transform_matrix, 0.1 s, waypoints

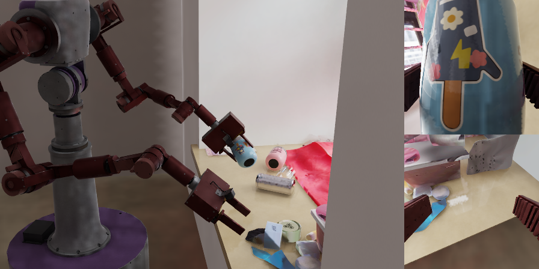R 710 -427 228, 81 -4 -58, -4 -100 0, 92. L 635 249 155, 69 12 -71, -70 -9 -70, 82. Base. Camera 827 -1587 902, -18 92 -34, 98 19 0
right matrix: 0.581 -0.044 0.813 0.710 -0.023 -0.999 -0.038 -0.427 0.814 0.003 -0.581 0.228; gripper: 0.092
left matrix: 0.150 -0.704 0.694 0.635 -0.989 -0.095 0.117 0.249 -0.016 -0.704 -0.710 0.155; gripper: 0.082
base: 0.000 0.000 0.000

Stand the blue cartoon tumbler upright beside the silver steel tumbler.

right matrix: 0.580 -0.044 0.813 0.710 -0.022 -0.999 -0.038 -0.427 0.814 0.004 -0.581 0.229
left matrix: -0.347 -0.508 0.789 0.640 -0.685 0.712 0.157 0.176 -0.641 -0.486 -0.594 0.138; gripper: 0.041
base: 0.000 0.000 0.001
